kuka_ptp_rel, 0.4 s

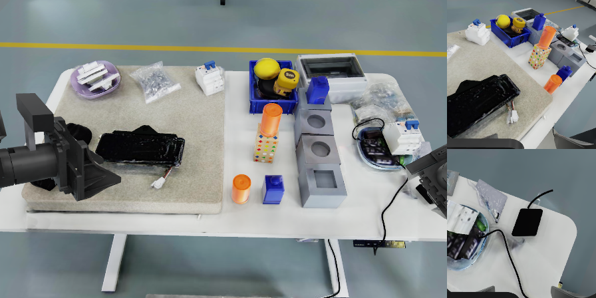R joints -23 104 90 -47 15 39, 384 -435 114, 32 -43 -84, -89 -43 -12, 74. L joints 18 87 83 -53 55 36, 350 234 218, 56 -68 -48, -66 -71 24, 74. Camera 89 -2 687, 57 2 -82, 5 -100 0

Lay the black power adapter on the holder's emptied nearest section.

R: PTP_REL {A1 -3.72, A2 8.82, A3 10.06, A4 -3.01, A5 0.41, A6 2.98}
R: GRIP(74.0)
L: GRIP(74.0)
